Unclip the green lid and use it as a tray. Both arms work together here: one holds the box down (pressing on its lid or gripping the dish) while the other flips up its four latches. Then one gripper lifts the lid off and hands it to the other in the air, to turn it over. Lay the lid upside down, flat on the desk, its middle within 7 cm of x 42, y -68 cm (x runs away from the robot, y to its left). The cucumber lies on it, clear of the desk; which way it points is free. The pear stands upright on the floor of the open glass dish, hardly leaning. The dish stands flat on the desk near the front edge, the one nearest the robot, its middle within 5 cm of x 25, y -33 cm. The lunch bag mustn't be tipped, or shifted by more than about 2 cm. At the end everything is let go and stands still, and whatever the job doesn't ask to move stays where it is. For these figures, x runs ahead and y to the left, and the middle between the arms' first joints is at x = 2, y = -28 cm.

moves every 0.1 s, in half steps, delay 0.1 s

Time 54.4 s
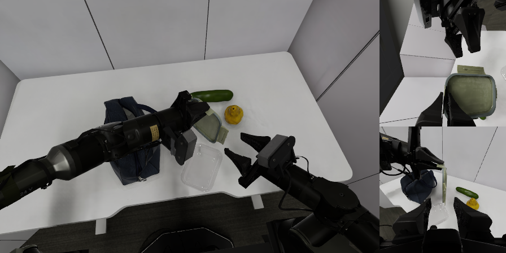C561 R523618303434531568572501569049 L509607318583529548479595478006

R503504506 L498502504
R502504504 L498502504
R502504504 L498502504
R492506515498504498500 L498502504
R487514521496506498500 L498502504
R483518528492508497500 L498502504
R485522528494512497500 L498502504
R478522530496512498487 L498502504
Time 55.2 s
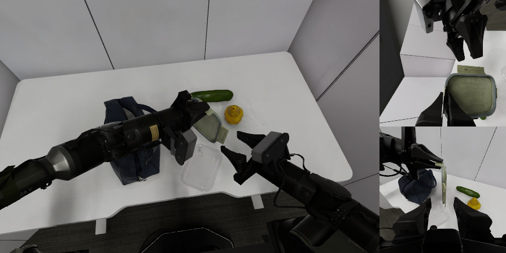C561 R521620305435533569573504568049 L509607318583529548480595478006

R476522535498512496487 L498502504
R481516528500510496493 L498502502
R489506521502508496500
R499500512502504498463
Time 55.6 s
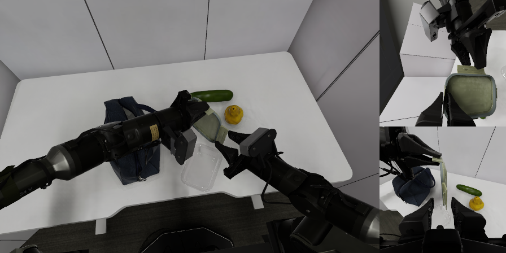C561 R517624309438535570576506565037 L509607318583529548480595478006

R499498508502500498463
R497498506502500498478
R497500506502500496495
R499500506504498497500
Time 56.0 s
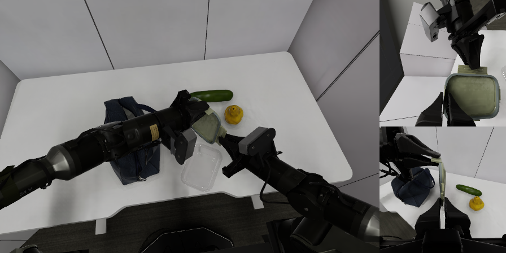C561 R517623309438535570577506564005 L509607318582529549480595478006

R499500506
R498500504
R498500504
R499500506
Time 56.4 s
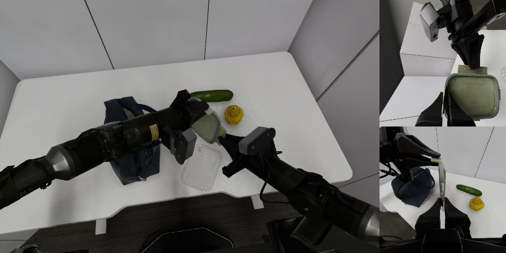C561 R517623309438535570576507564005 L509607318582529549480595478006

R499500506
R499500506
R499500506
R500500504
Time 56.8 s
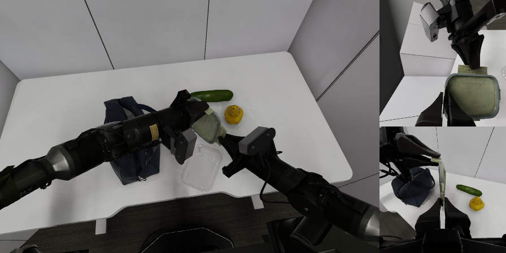C561 R517623309438535570576507564005 L509607318582529549480595478006

R500500504
R499500506
R499500506
R500500504
R500500504
R500500504
R499500506
R499500506
R500500504
hold
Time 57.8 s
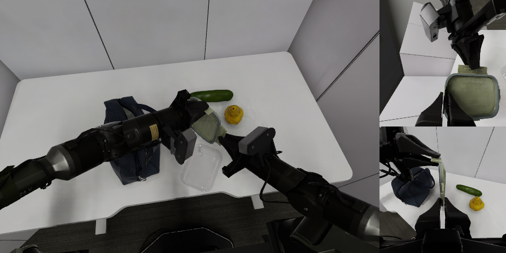C561 R517624309438535570576507564005 L509607318582529549480595477006

R500500504
R500500504
R500498504
R500500504
R500500504
R500500504
R500500504
R500500504
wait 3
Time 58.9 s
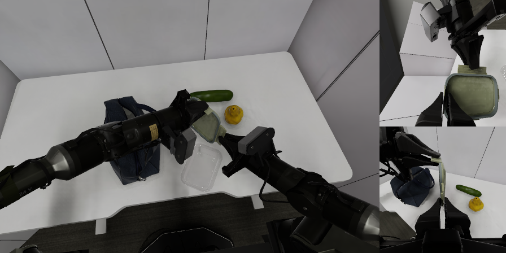C561 R517624309438535570576505564005 L509607318582529549480595477006

hold
hold
L502500498500502500527
L502500498500502500527
L500498500500500500519
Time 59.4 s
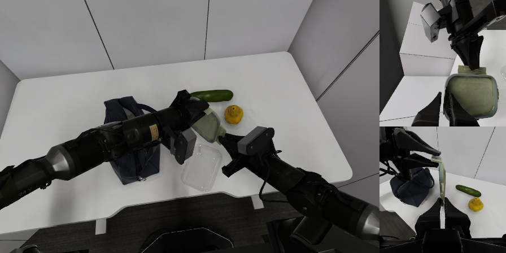C561 R517624310438535570576504565005 L509607318582529548480595477021

L498500504
L495500505
L495500507
L493500509
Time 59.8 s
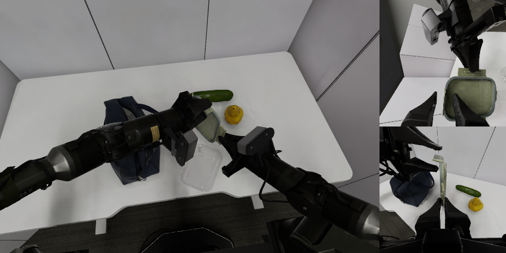C561 R517624310438535570576504565005 L510607317583529548479595478031

R500490500488502515496 L480496500
R498484500481504524496 L465492490
R500488500479502524496 L467494492
R503486504474504531496 L449492488496494500500
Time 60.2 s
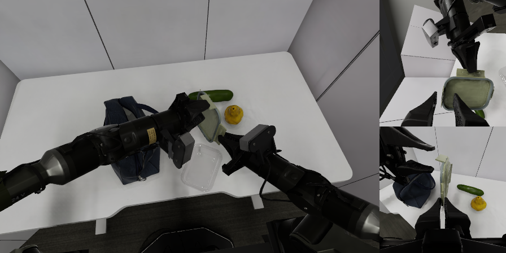C561 R517623310437535569576513563005 L508606315583529547480595478031

R507478511469508541496 L429490484494492499500
R513466530467520555496 L420498496481480492500
R519460545469530561496 L424510515471470487500
R533464560470540563496 L432520532464462484494
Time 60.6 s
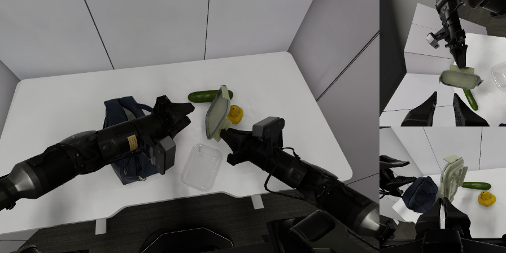C561 R518619313434530569574541553005 L499604312582529550484595472031

R544472572470546563496 L433524540460456481494
R557482577471550561496 L430526544458454481494
R565488580473552561496 L430528544458454479500
R577496580475554559496 L431528542460454479495
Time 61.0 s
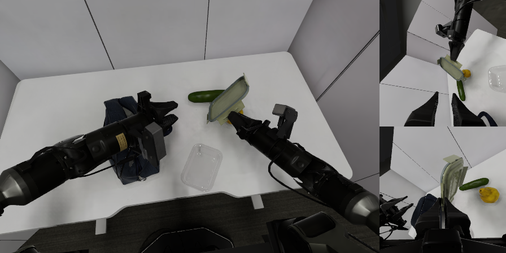C561 R525616324443522580565571527005 L490605317574531560501588452025

R583502580477556560496 L431528540460454479500
R593514578479558558496 L431528540460454477495
R602520575481560556496 L431528538460454477500
R613532568483562554496 L431528538461454475495
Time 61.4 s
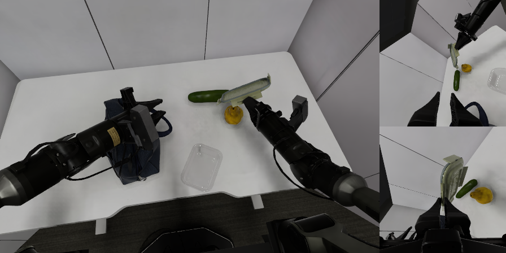C561 R539619336464520591542591497005 L481608323563536569524575439019

R621540563484564552496 L431528536463454475500
R629550554486566549496 L431526536463454473500
R634558544487568545496 L433524536465456474500
R635566530489568539496 L433522536465456472495
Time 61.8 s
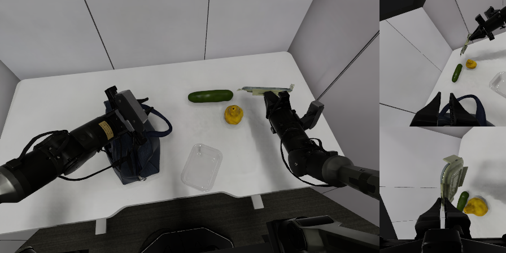C561 R558627346492523597511597478005 L472611328552542575549557434015

R635572520490568533496 L435522537465456472495
R605576511489554525496 L437526537465456470500
R576578505490538519496 L437530535465456470500
R537576494488520517496 L437532535465456470500
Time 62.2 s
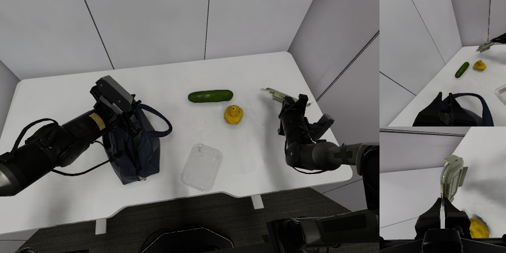C561 R577640349520531593486595472005 L463613333542546578571536440010

R512570487486510514496 L438532533465456470500
R493564475478506517496 L440532533468456468500
R482568464470502519496 L440532531468458468500
R479574457461502524496 L448530528471462472490
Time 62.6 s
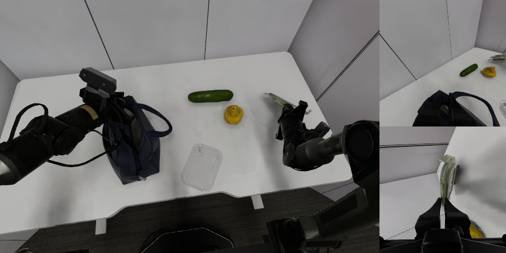C561 R579649348523538590476591467005 L454616338533552579588513455010

R481576455455502527496 L455526523477468477490
R486572462456502527496 L470520515483480488500
R487566470461500526496 L481516510489490495500
R490558481467500522496 L487514507492494499500
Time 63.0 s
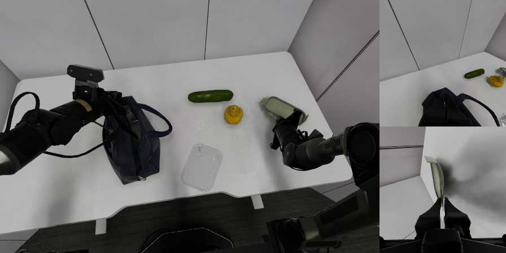C561 R576660342517559579464578449005 L448618342527556578595498468000

R492558483470500519496 L489514507494496501500
R496544485476500511496 L487514505
R498530486485500506496 L487514505
R500518486490500503514 L487514505
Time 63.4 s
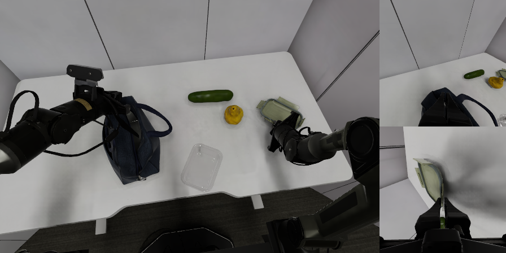C561 R575666342511569572458569441005 L448618342527557578595496469000

R499514488492500501514 L489512505
R501512488492500501510 L489512505
R501512488492500501500 L487512505
R501512488492500501500 L487512505
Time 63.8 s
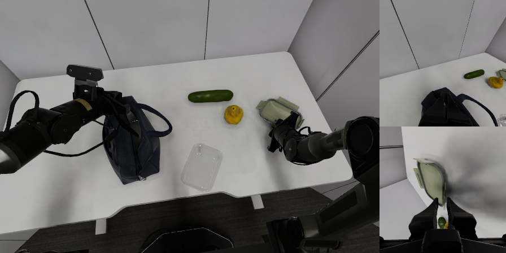C561 R575667342511569571457568441017 L448618342527557578595496469000

R501512488492500501500 L487512505
R502512486492500501500 L489512505
R499510490 L489512505
R499508492 L487512505
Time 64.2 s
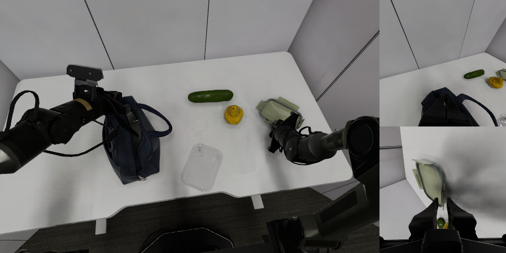C561 R575667341511570570457567440017 L448618342527557578595496469000

R499508492 L487512505
R499508492 L487512505
R499508492 L489512505
R499508492 L487512505
R499508492 L487512505
R499506492 L487512505
R501504494 L489512505
R500504496 L489512505
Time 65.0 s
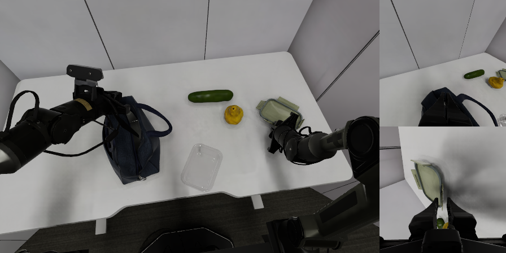C561 R575668340511571569457566439017 L448618342527557577595496469000

R500502496 L491510505
L491508505
L492508503
L492510503
L492508503
L492508503
L492508503
L492510503
L492508503
L494508503
L494510503
L492508503
L492508503
L494508503
L494508503
R499488492 L494508503
R498476482 L492510503
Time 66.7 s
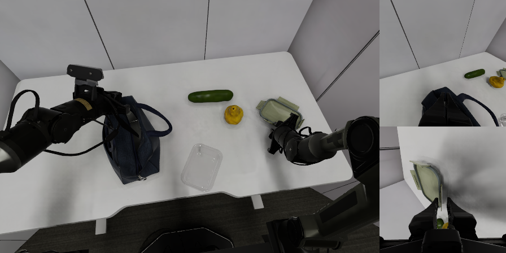C561 R575668340511572569457566438017 L448618342527558577595497469000

R487448476499486490505 L492508503
R477428477498472480505 L492508503
R460420501495442459514 L494508503
R447424524491422444512 L494508503
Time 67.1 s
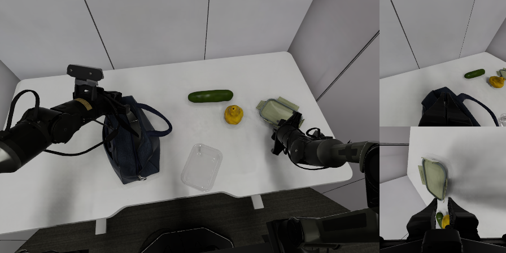C561 R573660337509571569467568434024 L448618342527558577595497469000

R438430543488406434517 L494508503
R434434548488400430511 L492508503
R434444543486398430516 L492508503
R437452539484398432511 L494508503
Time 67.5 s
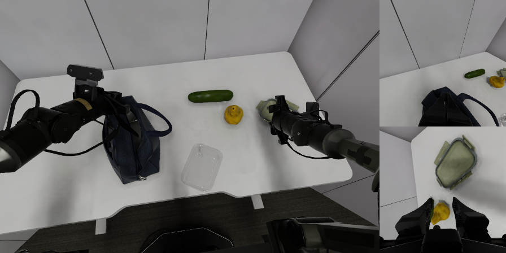C561 R564649343499575566525564427045 L448619342527558577595497470000

R438462533482396435516 L496506502
R436476531477396439511 L496506502
R439490525475394441516 L496504502
R439496521472394444511 L496504502
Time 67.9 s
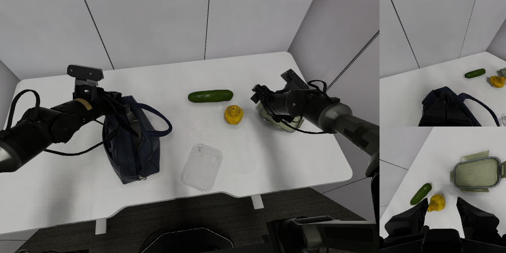C561 R554643349493584554580538453066 L448619342527558577595497470000

R442506517472392448515 L496504502
R444512515470390450511 L496504503
R448520514467390454515 L494504503
R448528510465388458511 L494504501
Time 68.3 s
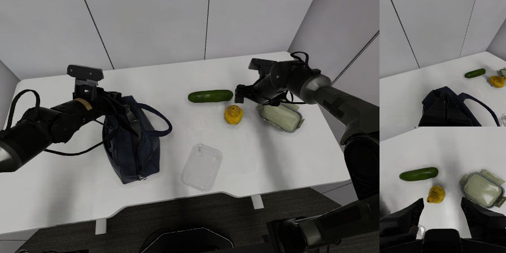C561 R545644352491594533600508504086 L448619342526558577595497470000

R457528507468404466511 L496506502
R465526504473420475506 L496506502
R478514501484450486500 L496506502
R486506502493474493500 L496504502
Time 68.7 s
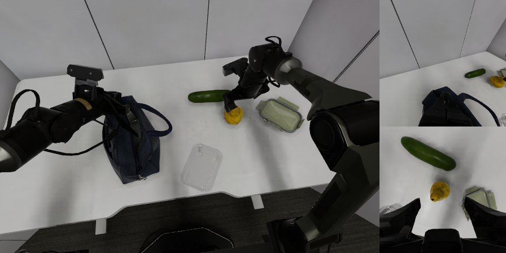C561 R538649353496599512586497551098 L448619342526558577595497470000

R492500503498488498500 L496506502
R491496505500494500500 L496506502
R491496505 L496506502
R491498505 L496506502
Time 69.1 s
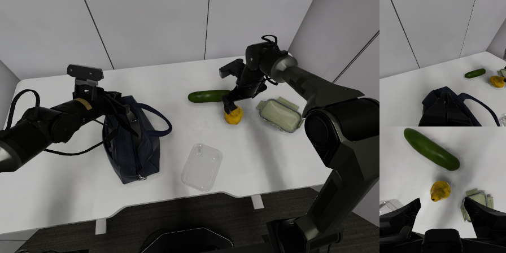C561 R538650353497599510582497557098 L448619342526558577595497470000

R491498505 L496506502
R491498505 L496504502
R491498505
R491498505
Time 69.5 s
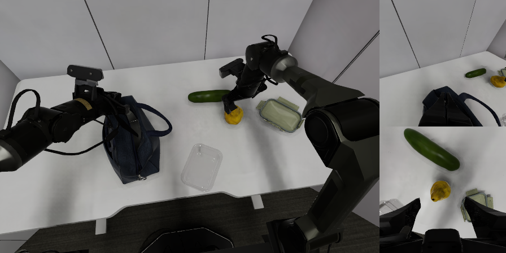C561 R538650353497599510582497557098 L447619342526559577595497470000

R491498505
R491498505
R494500501
R496500500
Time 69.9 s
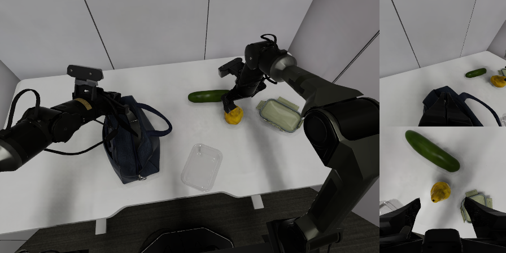C561 R537649353496599510582497558098 L447619342526559577595497470000

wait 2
R498514500498500500500
R498530500494500499500
R498552500490500497500
R498568498486500496500
R498572500488500497500
